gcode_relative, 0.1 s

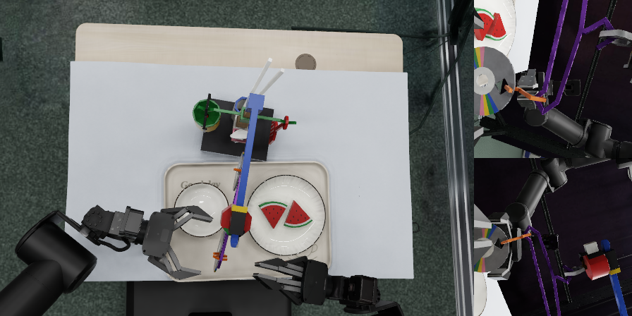R 126 -93 153, 27 95 18, 94 -21 -28, 13. L 169 11 133, -23 -97 -8, -94 21 26, 94. Camera 298 16 867, 6 -8 -100, 1 -100 8

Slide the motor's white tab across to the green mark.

T1 G91 G1 X0.0 Y0.0 Z0.0 A0.0 B0.0 C0.0 S14.0
T2 G91 G1 X1.1 Y4.0 Z0.6 A0.0 B0.0 C0.0 S94.3
